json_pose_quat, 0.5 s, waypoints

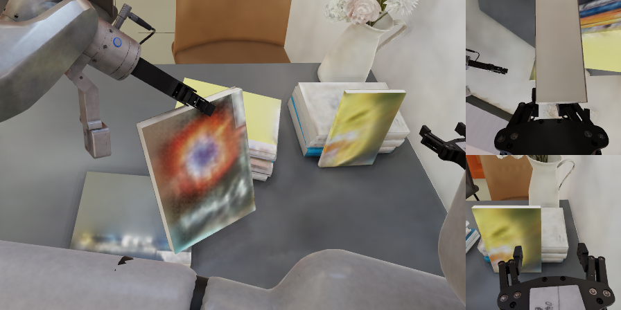R 490 -166 221, 87 39 -30, 42 -91 3, 70. L 345 263 264, 29 -73 -62, 58 65 -49, 22. Camera -70 197 737, 59 0 -81, 23 -96 17
{"right": {"position": [0.490, -0.166, 0.221], "rotation": [0.115, -0.787, -0.184, -0.578], "gripper": 0.070}, "left": {"position": [0.345, 0.263, 0.264], "rotation": [0.257, 0.232, 0.870, -0.350], "gripper": 0.022}}

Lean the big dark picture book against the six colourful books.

{"left": {"position": [0.401, 0.205, 0.281], "rotation": [0.221, 0.488, 0.775, -0.334], "gripper": 0.000}}
